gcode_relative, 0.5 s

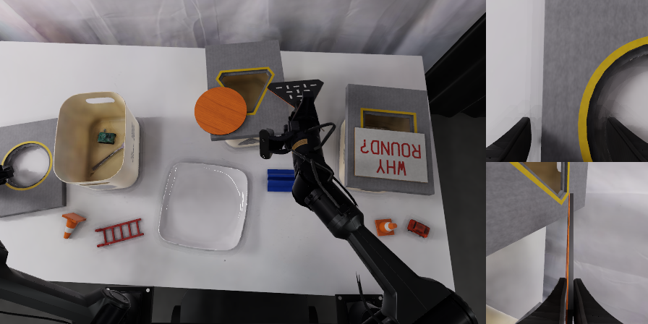R 460 -109 249, 89 -1 -46, 46 5 89, 5. L 341 727 24, 48 11 -87, 21 -98 -1, 59. Camera 148 3 859, 29 2 -96, 4 -100 -1

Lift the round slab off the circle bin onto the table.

T1 G91 G1 X0.0 Y0.0 Z0.0 A0.0 B0.0 C0.0 S0.0
T2 G91 G1 X0.6 Y-0.8 Z24.6 A0.0 B0.1 C-0.2 S59.8
